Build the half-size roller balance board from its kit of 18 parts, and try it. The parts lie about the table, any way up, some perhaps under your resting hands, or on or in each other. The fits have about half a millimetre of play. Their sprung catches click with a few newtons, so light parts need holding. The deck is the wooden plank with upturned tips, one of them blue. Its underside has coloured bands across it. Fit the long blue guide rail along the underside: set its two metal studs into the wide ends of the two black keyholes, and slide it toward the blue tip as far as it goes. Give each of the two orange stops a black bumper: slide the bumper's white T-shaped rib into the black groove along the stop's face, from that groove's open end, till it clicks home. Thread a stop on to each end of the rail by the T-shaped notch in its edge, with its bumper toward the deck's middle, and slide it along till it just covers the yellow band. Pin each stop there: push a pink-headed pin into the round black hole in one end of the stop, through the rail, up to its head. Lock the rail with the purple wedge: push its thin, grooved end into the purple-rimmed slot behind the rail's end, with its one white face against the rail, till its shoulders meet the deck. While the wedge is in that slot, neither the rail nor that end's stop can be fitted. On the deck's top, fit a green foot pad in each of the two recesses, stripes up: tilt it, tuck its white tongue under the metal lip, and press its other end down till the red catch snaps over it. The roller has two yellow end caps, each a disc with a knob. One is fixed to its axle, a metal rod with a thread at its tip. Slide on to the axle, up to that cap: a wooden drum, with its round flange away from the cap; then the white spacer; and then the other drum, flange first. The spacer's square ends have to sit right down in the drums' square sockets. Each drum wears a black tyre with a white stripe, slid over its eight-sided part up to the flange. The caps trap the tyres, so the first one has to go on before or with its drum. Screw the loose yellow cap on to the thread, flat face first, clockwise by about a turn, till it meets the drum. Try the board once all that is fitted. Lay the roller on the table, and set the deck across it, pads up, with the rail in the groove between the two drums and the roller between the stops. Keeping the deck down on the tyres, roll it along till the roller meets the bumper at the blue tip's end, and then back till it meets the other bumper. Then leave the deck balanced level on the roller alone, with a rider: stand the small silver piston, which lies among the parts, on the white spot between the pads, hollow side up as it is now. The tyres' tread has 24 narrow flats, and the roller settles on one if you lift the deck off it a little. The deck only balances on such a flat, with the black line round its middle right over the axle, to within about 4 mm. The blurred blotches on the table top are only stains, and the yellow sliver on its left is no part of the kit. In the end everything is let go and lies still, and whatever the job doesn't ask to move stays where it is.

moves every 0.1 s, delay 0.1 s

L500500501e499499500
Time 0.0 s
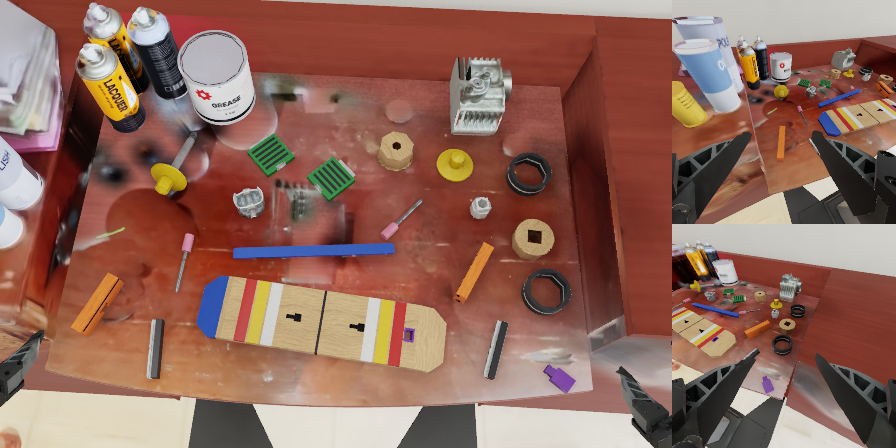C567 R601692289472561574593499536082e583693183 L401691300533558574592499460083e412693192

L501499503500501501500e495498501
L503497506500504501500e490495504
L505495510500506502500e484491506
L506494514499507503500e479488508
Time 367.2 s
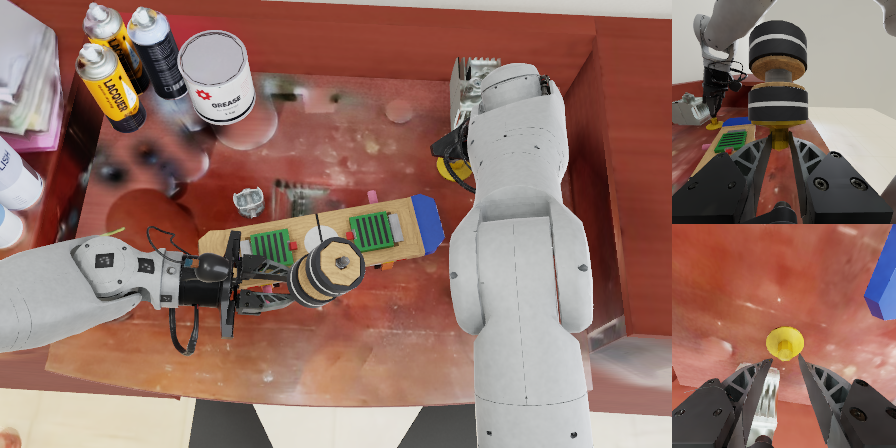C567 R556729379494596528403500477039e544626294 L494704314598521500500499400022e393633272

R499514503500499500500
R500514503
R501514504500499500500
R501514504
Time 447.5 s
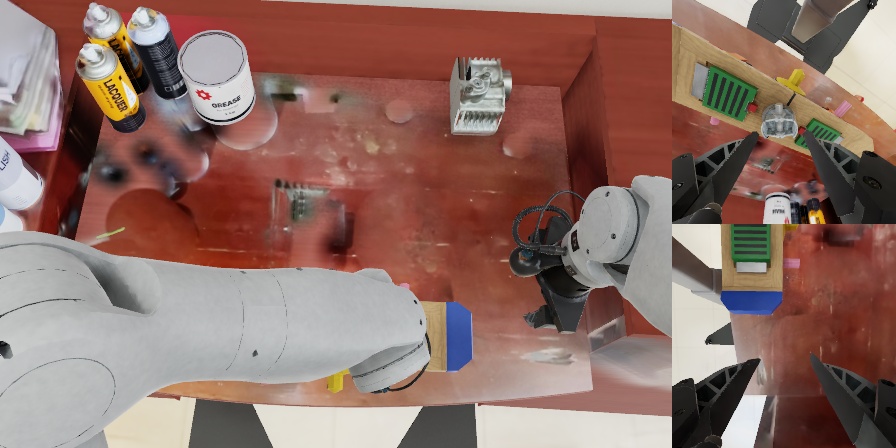C567 R569707312483599501504500600070e581589253 L505706301487596524411499455064e458588271

L503486496
L502485496
L503485497
L502491498
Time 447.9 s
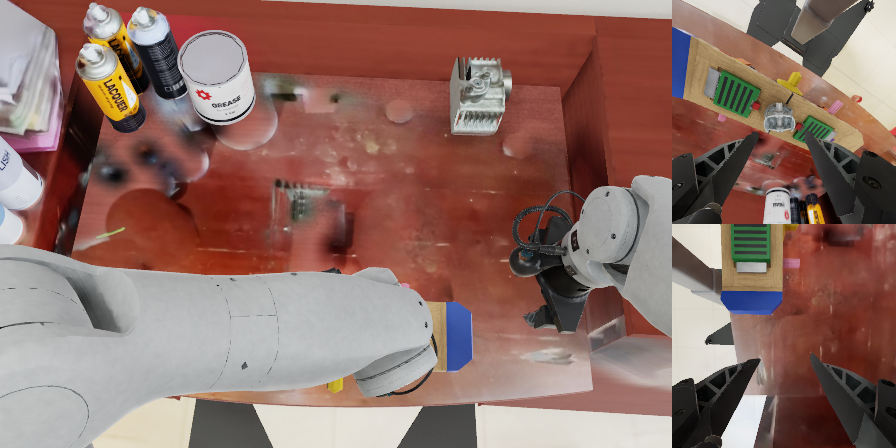C567 R569707312483599501504500600070e581589253 L505701299487596523411499455064e456586269

L501497500
hold
hold
hold
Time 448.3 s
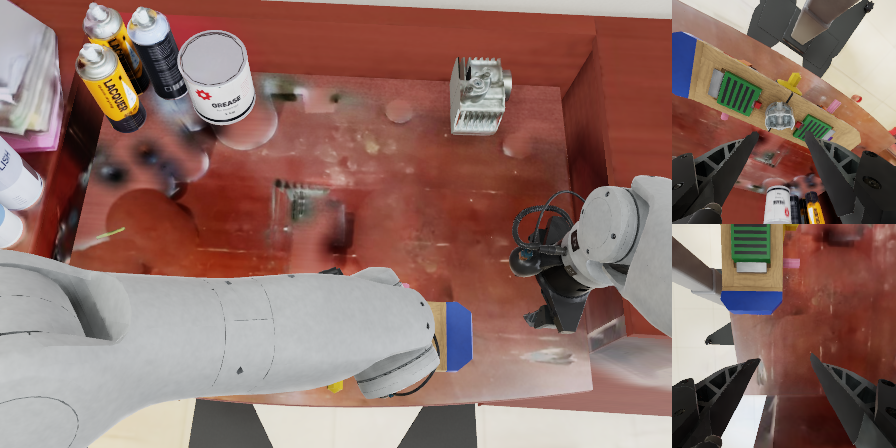C567 R569707312483599501504500600070e581589253 L505700299487596524411499455064e455585268

hold
hold
hold
hold
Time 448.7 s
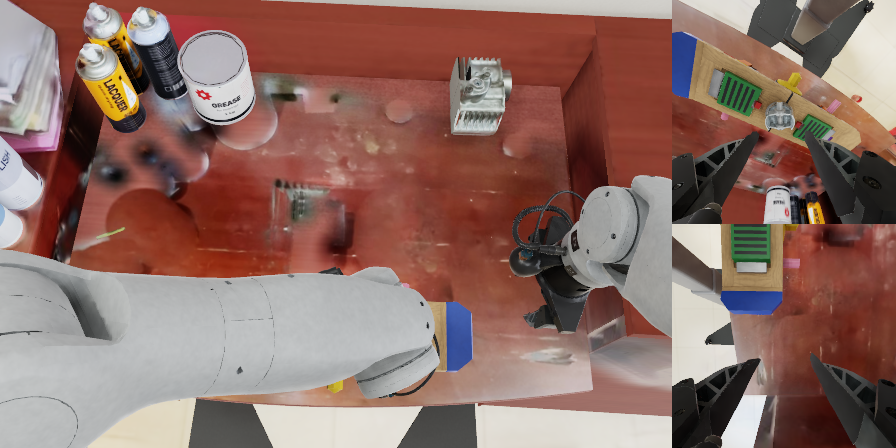C567 R569707312483599501504500600070e581589253 L505700299487596524411499455064e455585268

hold
hold
hold
hold
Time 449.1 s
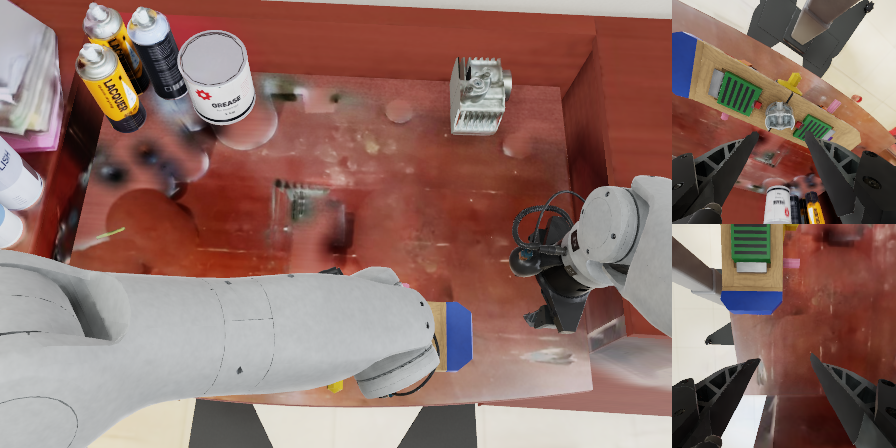C567 R569707312483599501504500600070e581589253 L505700299487596524411499455064e455585268

hold
hold
hold
hold
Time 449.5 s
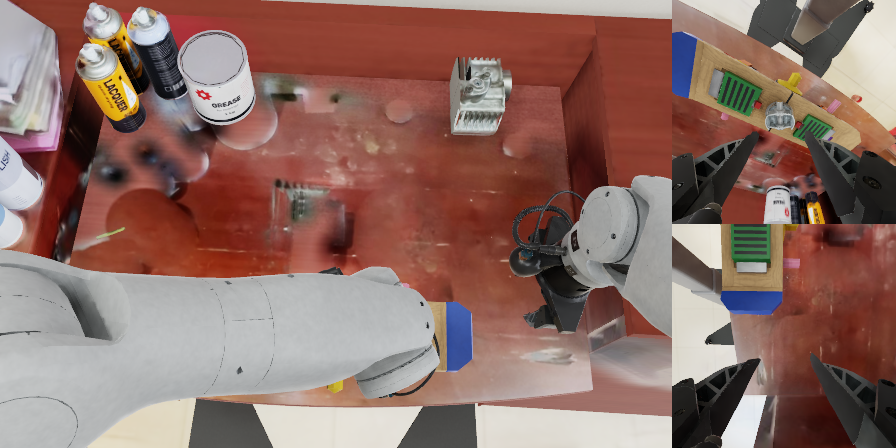C567 R569707312483599501504500600070e581589253 L505700299487596524411499455064e455585268

done
